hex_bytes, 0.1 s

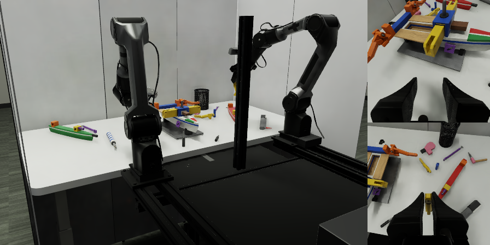R 225 238 1412, -39 79 48, 79 2 62, 9. L -123 370 1229, 37 64 67, 79 15 -59, 40. Camera 453, 0 29 96, 100 1 0

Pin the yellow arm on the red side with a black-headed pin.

7B282A7CE7EA7BE870FFF80D9268196E685986B96D
